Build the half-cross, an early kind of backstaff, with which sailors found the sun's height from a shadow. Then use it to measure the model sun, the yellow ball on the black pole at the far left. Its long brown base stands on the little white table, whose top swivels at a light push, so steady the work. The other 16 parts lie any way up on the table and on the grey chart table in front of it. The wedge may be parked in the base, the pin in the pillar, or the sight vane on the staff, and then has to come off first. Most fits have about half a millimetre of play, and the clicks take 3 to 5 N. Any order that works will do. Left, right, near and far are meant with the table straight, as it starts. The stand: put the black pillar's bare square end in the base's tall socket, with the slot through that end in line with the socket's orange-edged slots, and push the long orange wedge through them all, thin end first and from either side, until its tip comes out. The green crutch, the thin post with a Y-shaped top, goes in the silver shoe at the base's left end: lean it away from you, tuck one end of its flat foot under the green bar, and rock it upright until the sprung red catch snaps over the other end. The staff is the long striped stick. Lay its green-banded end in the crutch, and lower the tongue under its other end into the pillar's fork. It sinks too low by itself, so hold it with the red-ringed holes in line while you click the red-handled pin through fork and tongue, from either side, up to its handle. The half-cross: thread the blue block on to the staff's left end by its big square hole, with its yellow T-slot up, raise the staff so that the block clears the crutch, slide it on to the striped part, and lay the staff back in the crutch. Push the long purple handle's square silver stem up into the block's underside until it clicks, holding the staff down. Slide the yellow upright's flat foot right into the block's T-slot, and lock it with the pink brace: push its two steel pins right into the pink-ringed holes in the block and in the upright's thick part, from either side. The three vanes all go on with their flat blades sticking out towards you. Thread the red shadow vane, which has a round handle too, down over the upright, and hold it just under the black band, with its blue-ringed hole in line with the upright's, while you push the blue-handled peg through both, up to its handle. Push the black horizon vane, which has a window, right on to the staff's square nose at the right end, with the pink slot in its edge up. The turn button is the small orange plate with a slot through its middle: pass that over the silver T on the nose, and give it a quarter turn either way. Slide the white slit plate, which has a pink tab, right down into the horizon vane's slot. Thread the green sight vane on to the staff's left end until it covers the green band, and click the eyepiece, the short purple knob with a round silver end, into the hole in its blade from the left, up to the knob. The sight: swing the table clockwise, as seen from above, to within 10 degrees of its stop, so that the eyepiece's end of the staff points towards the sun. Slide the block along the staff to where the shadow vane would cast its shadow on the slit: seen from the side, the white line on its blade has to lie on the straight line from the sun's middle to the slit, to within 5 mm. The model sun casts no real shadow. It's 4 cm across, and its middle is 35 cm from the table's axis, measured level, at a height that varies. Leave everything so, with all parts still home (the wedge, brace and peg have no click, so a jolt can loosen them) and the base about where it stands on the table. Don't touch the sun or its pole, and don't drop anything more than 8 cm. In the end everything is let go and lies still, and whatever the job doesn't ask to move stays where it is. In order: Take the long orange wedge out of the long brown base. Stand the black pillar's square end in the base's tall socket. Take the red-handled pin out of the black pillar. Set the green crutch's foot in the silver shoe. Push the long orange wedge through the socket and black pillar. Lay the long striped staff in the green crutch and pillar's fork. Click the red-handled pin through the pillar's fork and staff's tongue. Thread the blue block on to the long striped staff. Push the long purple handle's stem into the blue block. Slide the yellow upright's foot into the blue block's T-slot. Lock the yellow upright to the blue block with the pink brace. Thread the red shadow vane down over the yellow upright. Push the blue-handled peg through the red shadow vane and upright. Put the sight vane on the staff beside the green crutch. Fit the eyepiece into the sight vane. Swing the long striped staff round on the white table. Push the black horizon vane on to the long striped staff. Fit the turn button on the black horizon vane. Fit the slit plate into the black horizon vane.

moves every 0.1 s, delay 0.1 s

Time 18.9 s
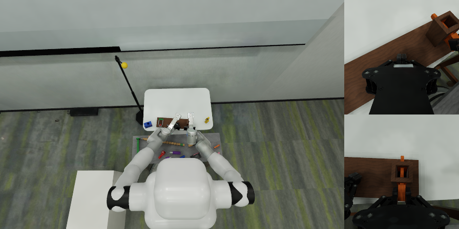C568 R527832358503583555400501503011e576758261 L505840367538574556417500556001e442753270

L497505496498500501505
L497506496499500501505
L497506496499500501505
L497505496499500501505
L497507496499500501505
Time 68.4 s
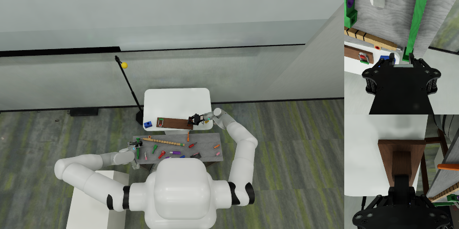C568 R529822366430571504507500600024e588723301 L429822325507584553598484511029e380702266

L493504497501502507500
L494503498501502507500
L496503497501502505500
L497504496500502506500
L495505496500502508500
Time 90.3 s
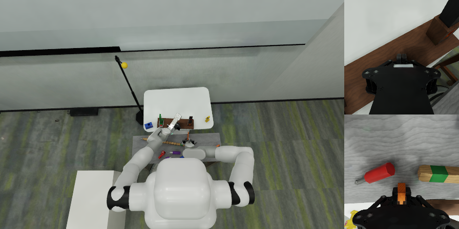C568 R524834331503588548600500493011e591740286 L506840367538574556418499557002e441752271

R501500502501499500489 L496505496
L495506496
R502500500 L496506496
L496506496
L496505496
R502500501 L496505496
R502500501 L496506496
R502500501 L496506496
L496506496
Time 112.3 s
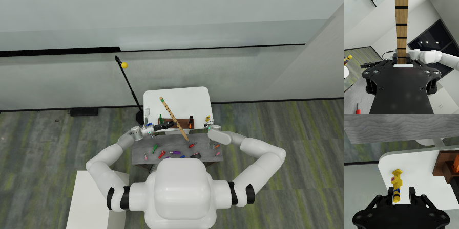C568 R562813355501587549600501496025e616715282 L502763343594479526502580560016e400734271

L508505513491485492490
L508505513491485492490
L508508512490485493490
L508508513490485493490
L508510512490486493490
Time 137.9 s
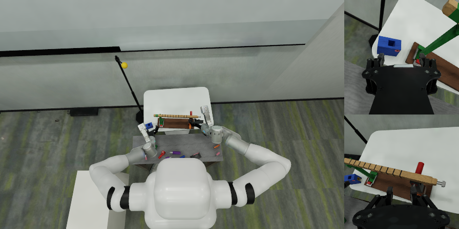C568 R530785354460570559409473470029e621718271 L453822352490568573410525464070e402738267

L483514512493501517500
L488514514494501514500
L491514514496501511500
L492511510497500508500
L494509509498500504500
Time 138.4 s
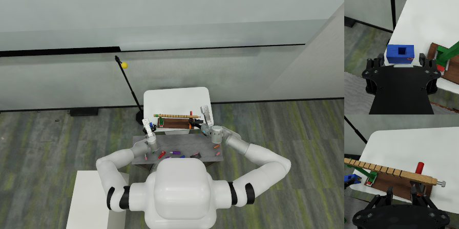C568 R530785354460570559409473470029e621718271 L447829358475570567407501464070e409739274

L496507508
L497506507
L498506506
L498504505
L498504505
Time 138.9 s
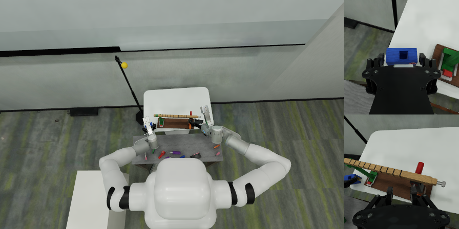C568 R530785354460570559409473470029e621718271 L446833361474571566407499465070e412740276

L499504505
L499504505
L499502504500500500460
L499500502500500500460
L500500501500500499460
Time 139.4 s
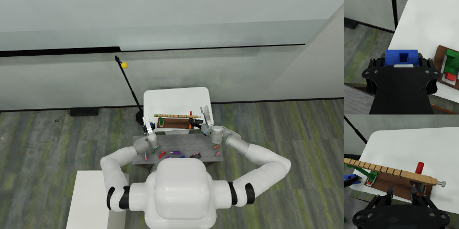C568 R530785354460570559409473470029e621718271 L445834362474571566406499465060e413740276

L500500501500500499460
L500499500500500500460
L499499500
hold
L500500501
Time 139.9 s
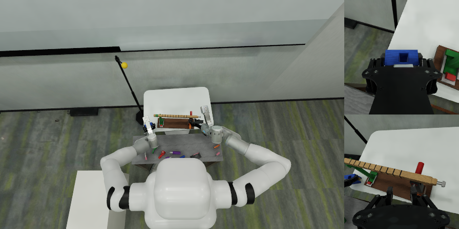C568 R530785354460570559409473470029e622718270 L445834362474571566406499465060e411739275

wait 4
R497499499506496504500 L501485500500501498490
R495499497511493508500 L501470500500502496490
R495505489511492509500 L503462499500505490490
R492506487510492508500 L508462496499508485490
R495507490505496505500 L505475496499505490490
R492505490505496504514 L508474495500505491490
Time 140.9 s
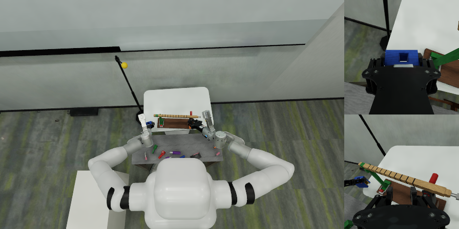C568 R525784351443551565418467454029e624718265 L446820361491574566405513472060e399731272

R486500488508494506514 L514471489499507489490
R486503486507494506510 L509470492500506490490
R485503486506495506500 L513470491500506489490
R482502486507495506500 L513469487500506489490
R480501485507494506500 L514467487500506489490e482486482
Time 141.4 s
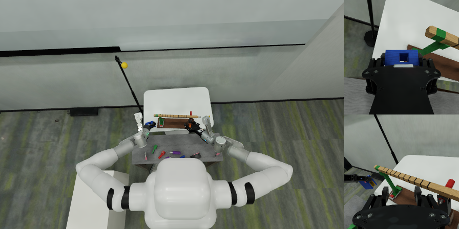C568 R518782346433534566426468441043e622721264 L453806355513575565406531483060e389723265

R480502485507494507500 L516468486499506489490
R479501485508494507500 L516469485499506489490
R478502484507494506500 L516469484499507489490
R476500484508494507500 L516470484499507488490
R475498485508494507500 L515469484500506488490
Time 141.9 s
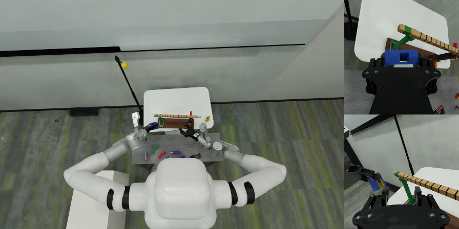C568 R508780340423515562437470428043e618728264 L461791347536571560413549493060e381715258

R476500486507494506500 L514472485500506489490
R475498486508494507500 L515474484499507488490
R472498486510493508500e480524500 L516473483498508487490
R477500488507494506500e483520499 L511479487499506491490
R478499492507495507500 L509482490500506490490
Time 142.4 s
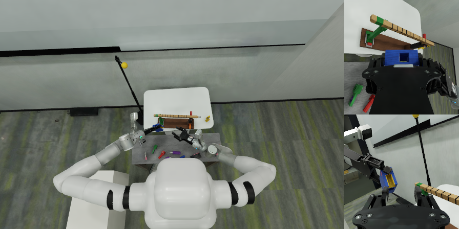C568 R496779333416496554449475418043e611737265 L469778340557563554425566502060e377708252

R476496493509494507500 L510483489499507488490
R478497494507495506500 L505489492498504491490
R482497497506495505500 L502494495499504492490
R484497498507495505500 L502496496499505492490
R486496500506496504500 L499499498499503494490
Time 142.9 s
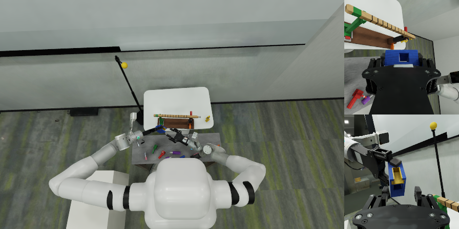C568 R487776330413480544459482411043e602744267 L473771336573551546439579508060e376706250

R488497500505497503500 L500498499499502495490
R490497500504498503500 L500499498499502495490
R493499500502498502500 L500500499500502497490
R493498501502498502500
R493497502504498502500
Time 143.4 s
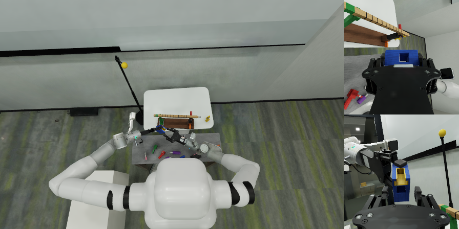C568 R484775330412474539463485408043e596747269 L473771336577547543444583510060e376706250

R491497502504498503500
R493497502503498502500e488507499
R495498502e493505497
R499500501
R499502499
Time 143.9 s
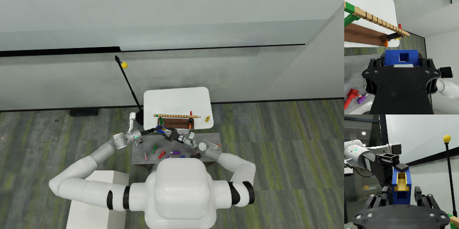C568 R481774331412470536466488407043e593749270 L473771335577547543445583510060e376706250

hold
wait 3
R493499502
R488498504500499501500
R487496506
R492496505
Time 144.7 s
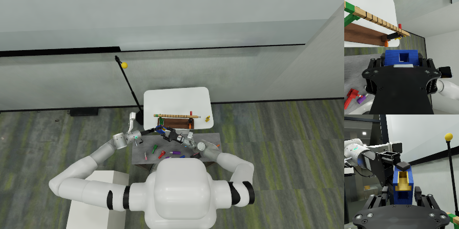C568 R478774331412469535467488406043e591750270 L473771335577547543445583510060e376706250

R494496504
R494497504
R493496504
R495497503
R495497503e495503497
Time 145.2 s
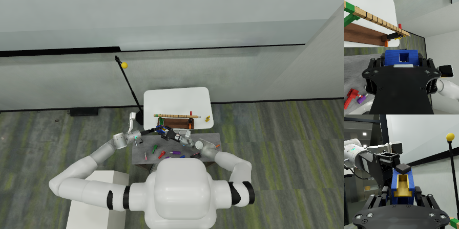C568 R475773333412469535467488406043e588751271 L473771335577547543445583510060e376706250

R494497504e495504497
R496498502
R498500500500499500460
R500501500500499500460
R500500500500500500469
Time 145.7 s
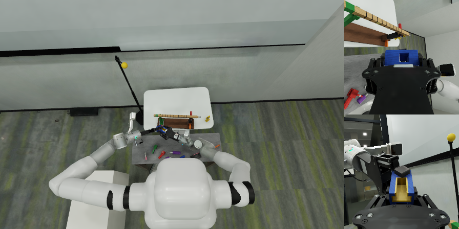C568 R474772334412469535467488406030e587751271 L473771335577547543445583510060e376706250

R499500500500500500470
R500500500500500500470
R500500500500500500470
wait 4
L500499500500500500514
L500500500500500500512
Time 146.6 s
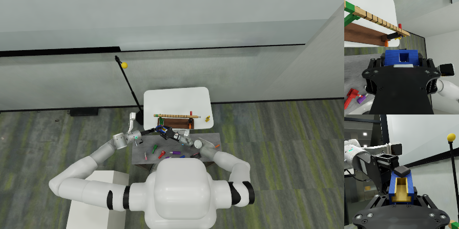C568 R473772334412469535467488406030e587751271 L473771335577547543445583510060e376706250

L500500500500500500510
hold
hold
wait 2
R499500499499495495490 L488492494
R499501499497489491490 L477485487
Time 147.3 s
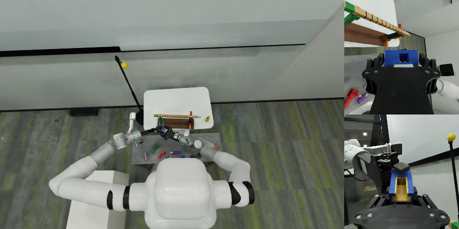C568 R473773333410472533470487406030e588750272 L472770334578547542445583510070e376704249

R502498502498492493490 L482488490
R502499503499492492490 L494491495502507503500
R500501499497489490490 L499489498505513506500
R502499502498488488490 L497484505508514508500
R502499501498487488490 L499484503507515508500
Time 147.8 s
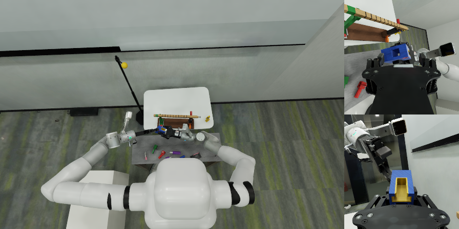C568 R473775333402490516486485402030e593744279 L467764331579551533441577523070e374699246

R501498501498487488490 L499486504507516507500
R501498502498487488490 L499487505507515507500
R501498502498487489490 L499488506507515507500
R501499504497488488490 L500488505507515507500
R499499503497488488490 L500490506507515508474
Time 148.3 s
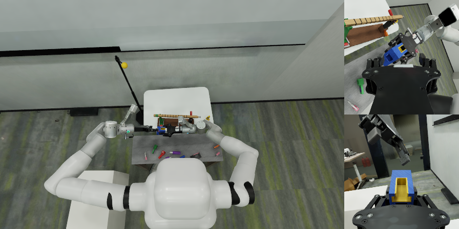C568 R474776332401512492505479402030e594736288 L467759331579559516442565549070e376701252

R499497503498487489490 L501491506507515508474
R499497503499492494490 L501493506507515507482
R498496504501498498490 L501495505507515507500
L501498504507515507500
L502499503506515507500
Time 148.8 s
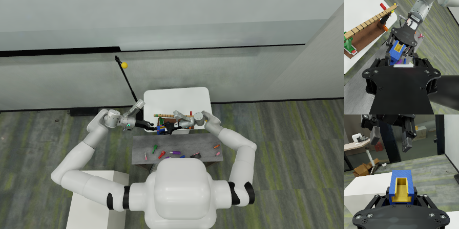C568 R473775332404521481514477404030e591731294 L467756333573569502451549572045e379703262

L502501503506515508500
L502502504507516508500
L502504503506516508500
L502506503506515508500
L501507502505513506500
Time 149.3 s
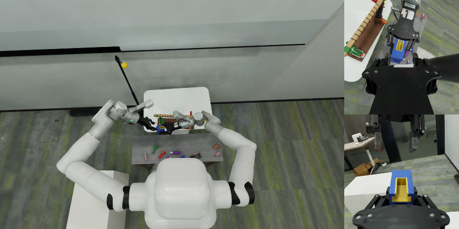C568 R473775332404522481514477404030e591731294 L468758334561579492468534589045e383701272

L501508501504511505500
L500509501504510505500
L501505500503506503500
L500505500502505503500
L500507500503507504500
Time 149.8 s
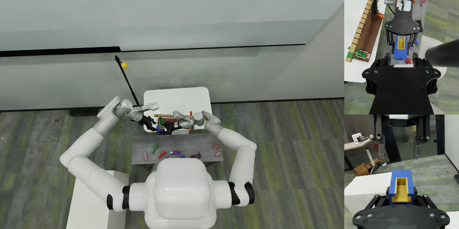C568 R473775332404522481514477404030e591731294 L468761335553584488480526595045e385700277

L501504499501505503500e503492506
Le501493503
L498501502
hold
hold
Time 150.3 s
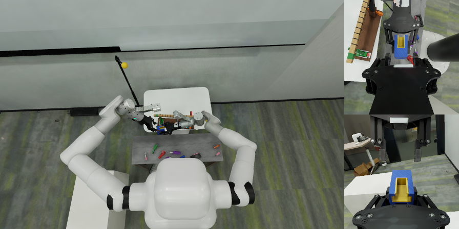C568 R473775332404522481514477404030e591731294 L468762334551585487484525596045e386698279

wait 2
L503507498502501500500
L505512497502502501500
L505513494501503501500
L504509497
L503508497
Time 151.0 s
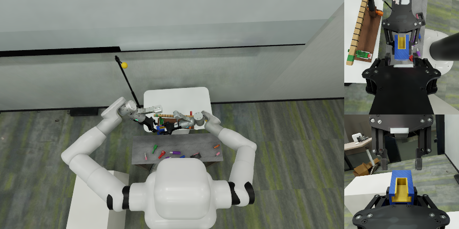C568 R473775332404522481514477404030e591731294 L469766334549586488486522597045e387699279

L504508497
L504508497
L504506497e501496502
L503506497e501496502
L502506499
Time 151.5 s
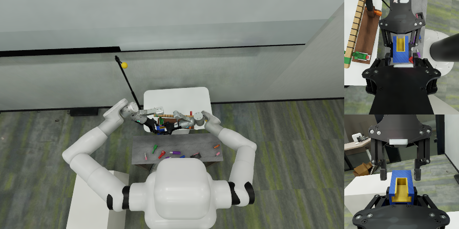C568 R473775332404522481514477404030e591731294 L471769333549586488486522597045e387699280

L502504499
L501503498500500500460
L500502499500500500460
L500501498500500500469
L500501498499500500471
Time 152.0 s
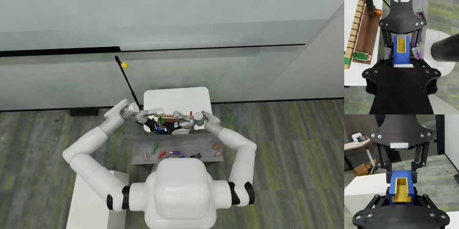C568 R473775332404522481514477404030e591731294 L472770334549586488486521597030e388699280

L500501498499500500471
L500501499499500500471
L500501499
L500501498
L500501498
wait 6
R500500500500500500514
R500500500500500500514
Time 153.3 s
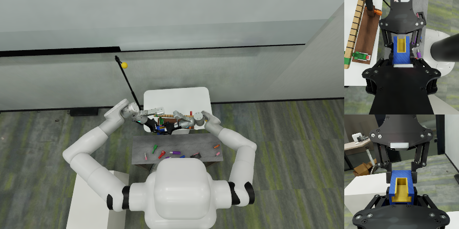C568 R474775332404522481514477404030e591731294 L472770333549586488486522597030e388699281

R500500500500500500512
hold
hold
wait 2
R514496503
R529492506
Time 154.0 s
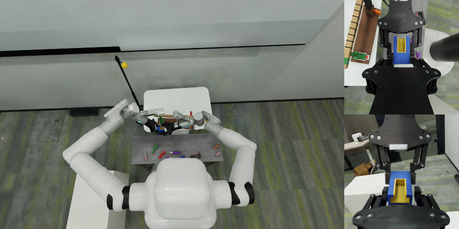C568 R475775332404521480515476404043e592730294 L472770333549586487486522597030e388699280

R525494508
R524494507501501500495
R529491505500502500495
R533492508
R529496506499509496500 L490495510502501500490
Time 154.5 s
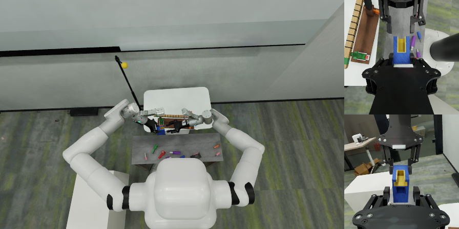C568 R489771336404522482512476404038e601727290 L472770333549586487486522597030e388699280

R525498505498515494500 L480492519504502499490
R523500500497514494500 L473499524505502500490
R520503499498512495500 L472509523504503500490
R517502500498511496500 L474512522503503500490
R516504500498511495500 L475515523503502500490e504496507
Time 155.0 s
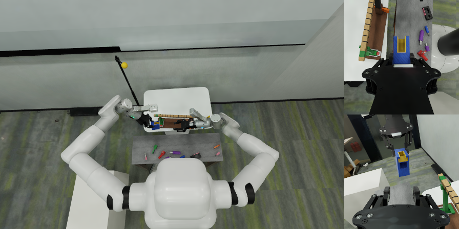C568 R499771339405531505487473405038e613722281 L460770344550586491492515599030e388698281

R515505500498512495500 L476518522503502500490e506497508
R514504499498511496500 L473518522503502501490
R514506499498511496500 L475519522503502501490
R514507500498511495500 L477521522503502500490
R513507499497511495500 L478523521503502500490
